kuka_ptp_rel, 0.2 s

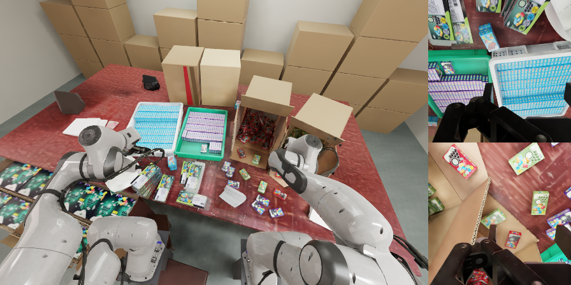R joints 5 -31 -18 -155 -1 142 -43, 428 -372 273, 29 10 -95, -51 86 -7, 74. L joints 3 -62 7 -161 4 127 6, 353 360 394, 47 2 -88, 2 100 3, 88. Camera -114 -45 1078, 64 4 -77, 9 -100 2

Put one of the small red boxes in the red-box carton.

R: PTP_REL {A1 0.09, A2 1.47, A3 -2.01, A4 -0.39, A5 -0.67, A6 0.08, A7 -3.59}
R: GRIP(73.5)
